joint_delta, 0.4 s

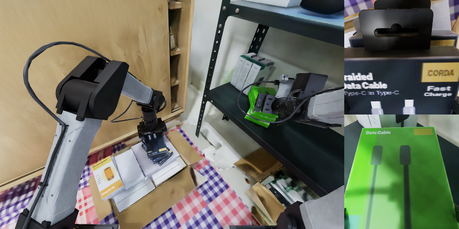R joints -20 97 44 19 -6 -4, 426 -386 482, 80 -18 -57, -23 -97 0, 90. L joints -20 141 90 -40 1 -37, 394 99 292, -2 0 -100, 29 -96 0, 83. Camera -6 2 863, 69 1 -72, 1 -100 0

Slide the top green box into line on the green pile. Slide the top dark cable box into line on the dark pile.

R501507498509500502483 L495508501516492480489
